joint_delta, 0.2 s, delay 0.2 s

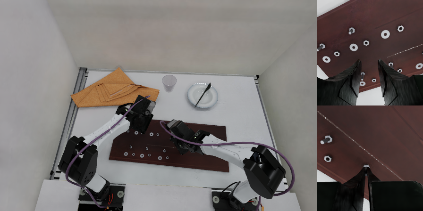R joints 50 93 56 -28 5 9, 223 -53 50, 33 27 -91, 63 -77 0, 3. L joints -28 91 65 -39 -1 -4, 300 142 92, 37 -18 -91, -41 -91 1, 32. Camera -102 37 995, 51 3 -86, 5 -100 0

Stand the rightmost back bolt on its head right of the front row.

R501509486521503500530 L500500500500500500501
